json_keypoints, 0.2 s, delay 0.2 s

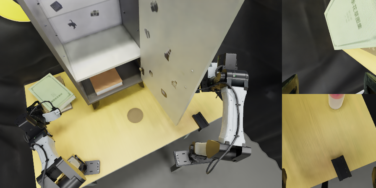R 272 -356 303, 45 0 -89, -3 -100 -2, 98. L 296 490 192, 88 30 -36, -37 -1 -93, 75. Camera -122 -19 971, 50 -3 -87, -10 -100 -2
{"right": {"points": [217.5, -356.4, 409.6, 273.4, -296.9, 303.7, 270.3, -414.9, 301.6]}, "left": {"points": [189.4, 453.6, 234.7, 278.0, 489.5, 148.2, 313.0, 490.6, 236.1]}}

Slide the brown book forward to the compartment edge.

{"right": {"points": [217.5, -356.4, 409.7, 273.3, -296.7, 303.8, 270.3, -414.9, 301.6]}, "left": {"points": [179.4, 445.5, 201.9, 252.4, 465.7, 97.7, 301.1, 479.2, 176.6]}}
